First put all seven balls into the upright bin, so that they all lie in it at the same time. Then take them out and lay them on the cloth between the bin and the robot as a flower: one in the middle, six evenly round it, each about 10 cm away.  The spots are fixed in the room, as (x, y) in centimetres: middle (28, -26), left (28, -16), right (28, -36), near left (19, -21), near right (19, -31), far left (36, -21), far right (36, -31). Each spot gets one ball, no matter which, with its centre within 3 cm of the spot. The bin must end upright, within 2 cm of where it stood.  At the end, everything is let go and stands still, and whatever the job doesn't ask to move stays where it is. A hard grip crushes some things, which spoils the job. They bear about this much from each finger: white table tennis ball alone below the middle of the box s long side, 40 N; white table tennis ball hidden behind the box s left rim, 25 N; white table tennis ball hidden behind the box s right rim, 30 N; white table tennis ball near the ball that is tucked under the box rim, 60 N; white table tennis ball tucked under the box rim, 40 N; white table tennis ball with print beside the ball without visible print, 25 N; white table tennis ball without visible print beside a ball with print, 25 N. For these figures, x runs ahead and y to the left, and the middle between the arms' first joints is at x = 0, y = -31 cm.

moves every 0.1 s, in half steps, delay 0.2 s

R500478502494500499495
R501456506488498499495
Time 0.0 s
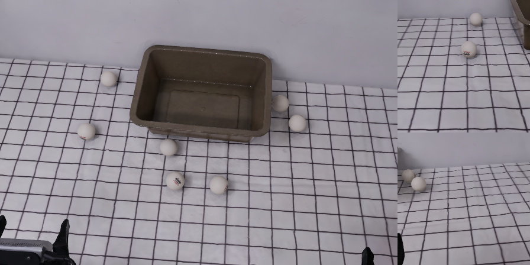C560 R583661289514529595599502485101 L432663303505535593600504494100

R494448521474494499492
R490454535462488500492
R486474552454484499492
R483490562451482497492
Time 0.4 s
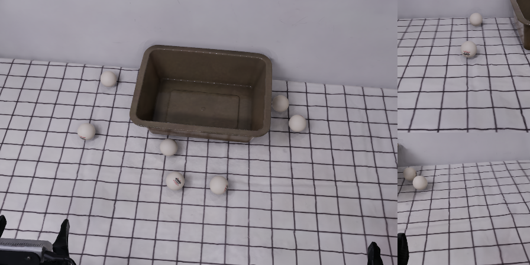C560 R582655290512538592599501486092 L432663303505535593600504494100

R480506573451478493492
R477514579451476493492
R471522588451472491492
R470526594451470491492
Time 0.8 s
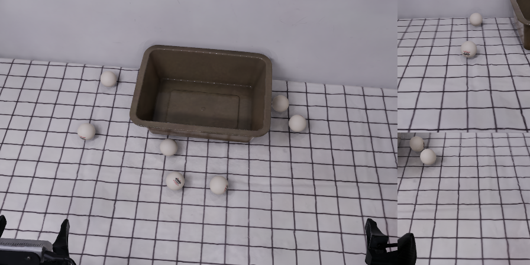C560 R580654302504564576600497498080 L432663303505535593600504494100

R467534604455468489492
R466538608456466489492
R463546617460462488492
R461550623462460488492
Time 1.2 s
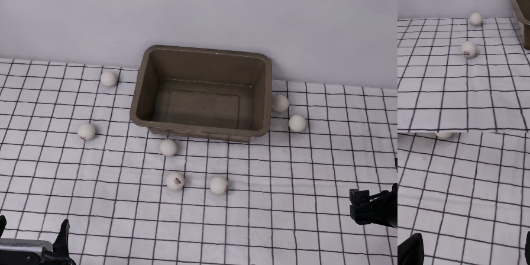C560 R575659320496583555599494516068 L432663303505535593600504494100

R460556631469456489493
R457562636471456489500
R457566638479458492500
R455568636485460494500
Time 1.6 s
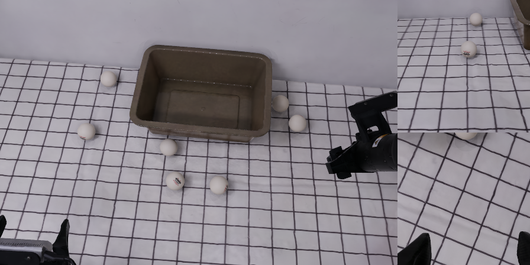C560 R570667339492592539593493535059 L432663303505535593600504494100

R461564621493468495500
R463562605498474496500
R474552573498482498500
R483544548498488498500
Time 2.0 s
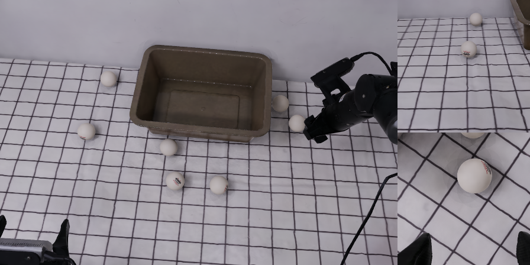C560 R564679362489595530584493554059 L432663303505535593600504494100

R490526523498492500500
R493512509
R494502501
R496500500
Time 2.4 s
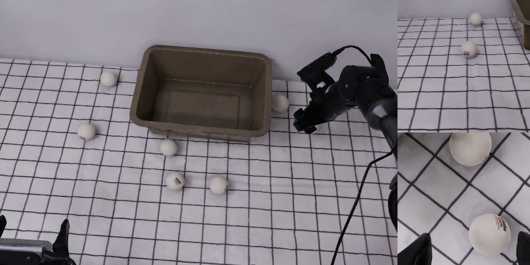C560 R561686370488595529581493559059 L432663303505535593600504494100

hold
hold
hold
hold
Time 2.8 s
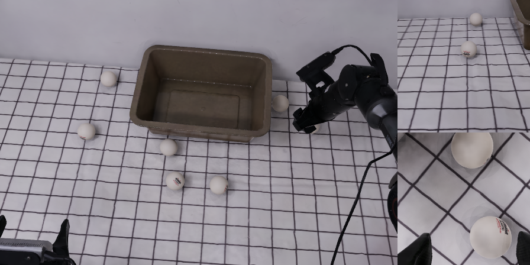C560 R561685370487595529580493559059 L432663303505535593600504494100

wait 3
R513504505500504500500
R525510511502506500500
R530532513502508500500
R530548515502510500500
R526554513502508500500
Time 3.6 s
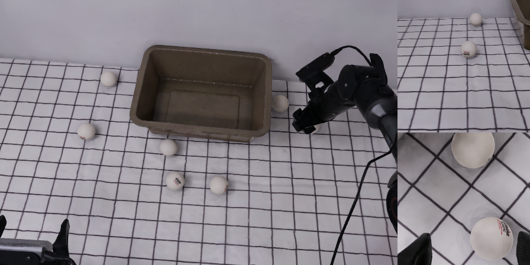C560 R561687370487595528580493559059 L432663303505535593600504494100

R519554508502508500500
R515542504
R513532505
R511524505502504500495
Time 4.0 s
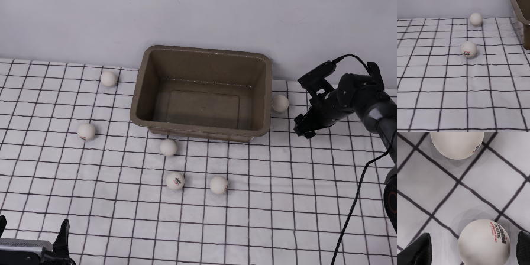C560 R564695372488595528582493557059 L432663303505535593600504494100

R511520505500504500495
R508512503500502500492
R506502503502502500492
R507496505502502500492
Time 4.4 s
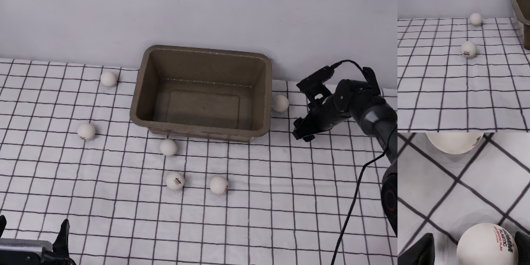C560 R564699371489596527582494556052 L432663303505535593600504494100

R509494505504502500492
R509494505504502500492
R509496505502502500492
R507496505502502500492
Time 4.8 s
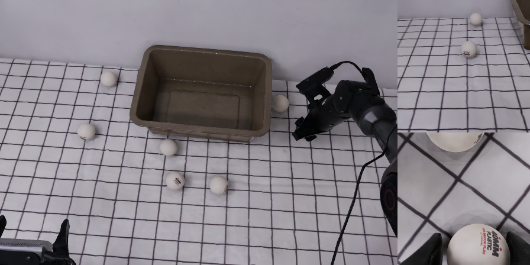C560 R564699372488595527582494556040 L432663303505535593600504494100

R509496505502502500492
R506496503502502500495
R506496503502502500495
R504472502502502500506
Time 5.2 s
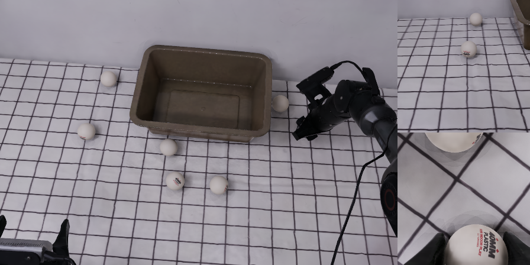C560 R564699372489595528582494556039 L432663303505535593600504494100

R502448502
R500452502
R500466498
R502488496
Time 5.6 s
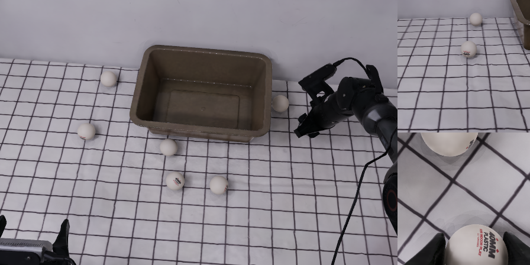C560 R565695372488595529583493556039 L432663303505535593600504494100

R501498494
R501498494
R501498494
R502498496
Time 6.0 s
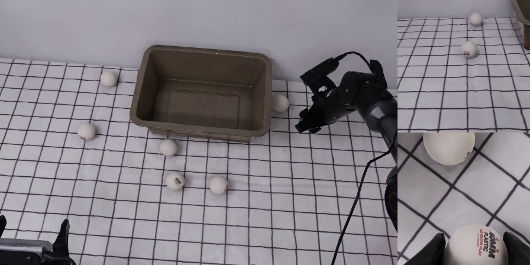C560 R565693373488595529583493556039 L432663303505535593600504494100

hold
hold
hold
hold
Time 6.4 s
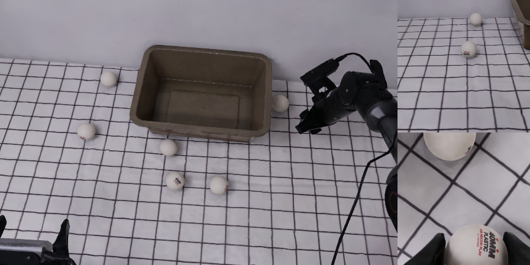C560 R565693372489595528583493555039 L432663303505535593600504494100

hold
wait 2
R496472498502502500500
R494444499506506497500
R468406506513514494500
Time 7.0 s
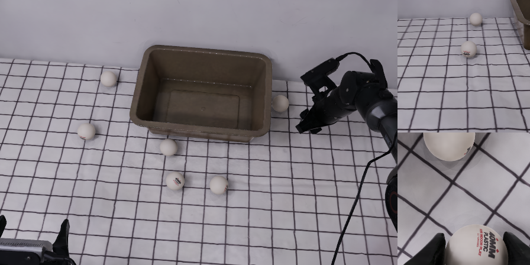C560 R565692372489595529583493555039 L432663303505535593600504494100

R445384514519520494500
R402396527526524495500
R377420536528528497500
R362456547532534500500
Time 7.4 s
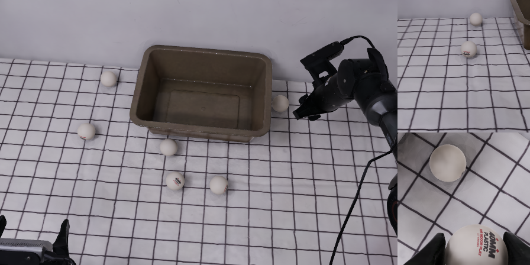C560 R559674375496592539588485545039 L432663303505535593600504494100

R357484554535536506500
R360516564538538514500
R363534571542536519500
R374556580543532525500
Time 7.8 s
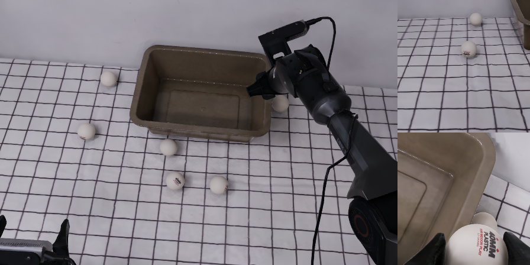C560 R538668382503584554594479527039 L432663303505535593600504494100

R384572583544528531500
R412586574538520530500
R436598561529514527500
R467590544518508520500
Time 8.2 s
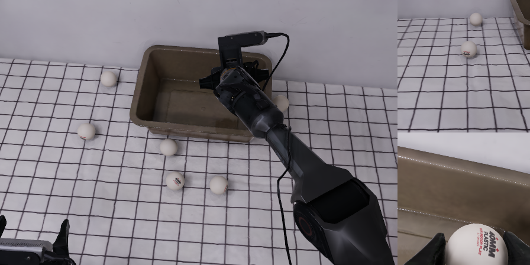C560 R518677394505570571599488505039 L432663303505535593600504494100

R483580532511504513500
R492558519505500508500
R495542513503498506500
R499526510
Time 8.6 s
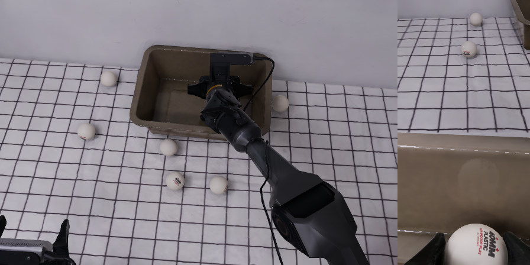C560 R513692400503563577600498497039 L432663303505535593600504494100

R499518508
R499512506502496502518
R498510504502496500518
R498510502502496500511
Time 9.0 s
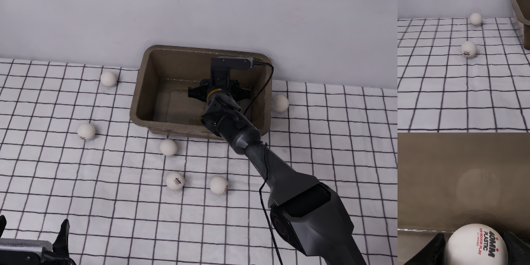C560 R513695401502563578600500497042 L432663303505535593600504494100

R500512500
R500512500
R498508502
R498504502
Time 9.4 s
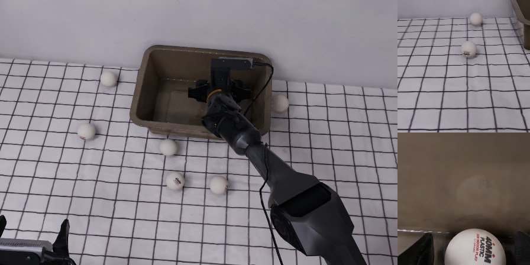C560 R513696402502562578600500498056 L432663303505535593600504494100

R498480498500498498500
R496458496500498496500
R515420488491492489500
R534390482484486482500
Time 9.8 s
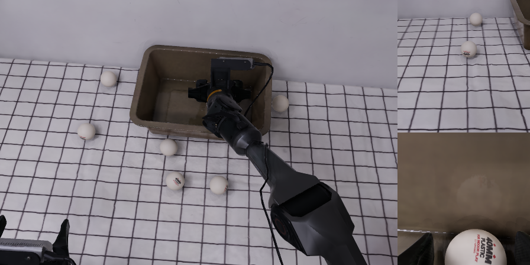C560 R513695402501562578600500499056 L432663303505535593600504494100

R561388469474474479500
R582400461465464476500
R593434453461454478500
R595462445460446482500
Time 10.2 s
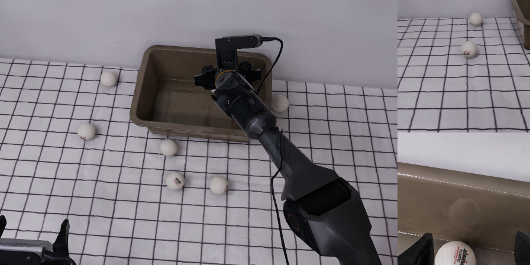C560 R518679400499568573599492509056 L432663303505535593600504494100

R590482442465440490500
R586490442470434497500
R584496442480432504500
R584500442487432511500
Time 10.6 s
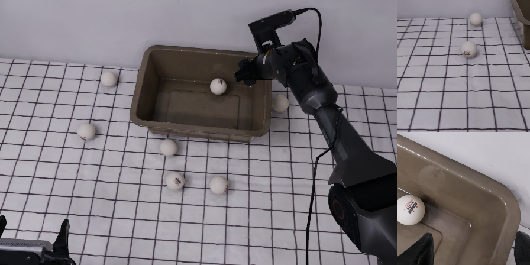C560 R538670392485583555590488542056 L432663303505535593600504494100

R586520444496438519500
R589538446503442526500
R555570466507452527500
R521590486511458525500
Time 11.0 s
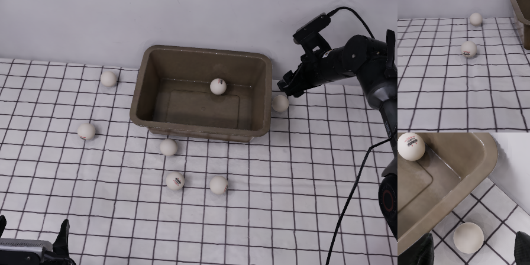C560 R555672384463583542572497569056 L432663303505535593600504494100

R486584500510470519500
R464572502508478513500
R468540504505488510500
R478516504505494506500
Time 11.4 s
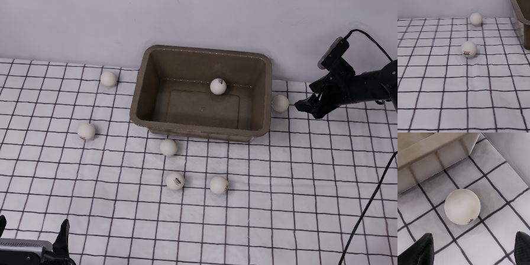C560 R559686382448576538559501580056 L432663303505535593600504494100

R482502502502496504500
R482500500
R482502498
R482502498
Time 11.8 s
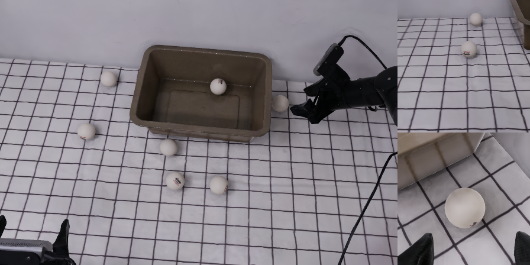C560 R559687383447575539558500581056 L432663303505535593600504494100

R486502498
R490502497
R496502498
hold
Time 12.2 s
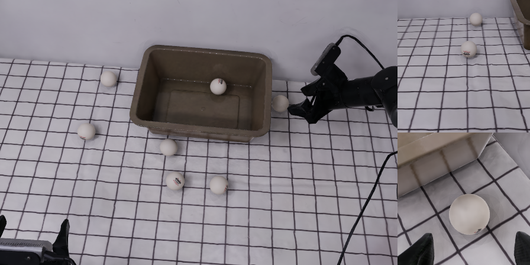C560 R557687383445574538557500582056 L432663303505535593600504494100

hold
hold
hold
hold
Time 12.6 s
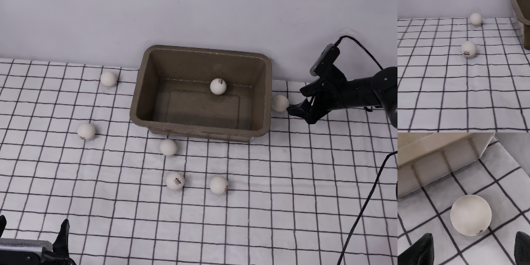C560 R557687383445574538557500582056 L432663303505535593600504494100

R481520508
R462538518500498500500
R454548525
R455546529
R473534525
R484522522
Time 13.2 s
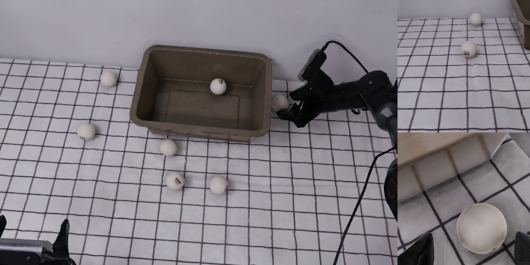C560 R550696384444575535555501584056 L432663303505535593600504494100

R496508517502504502495
R504498514502506502495
R505494511502504502492
R505492510502504500492
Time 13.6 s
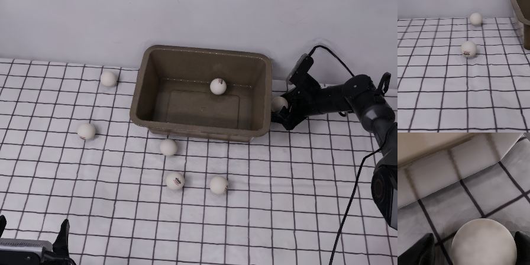C560 R547699386444575535554501584052 L432663303505535593600504494100

R505492510502504500492
R505494508502504500492
R505494508502504500492
R505494508502502500492
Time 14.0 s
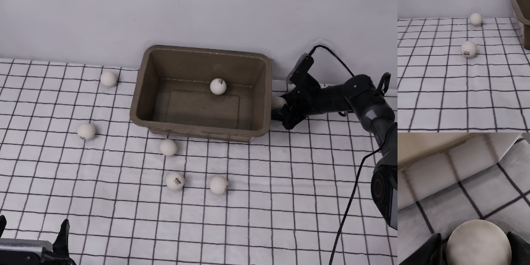C560 R547699386444575536555501584040 L432663303505535593600504494100

R503494506500502500492
R502496504500502500495
R502500500500500500495
R509476491500498500506
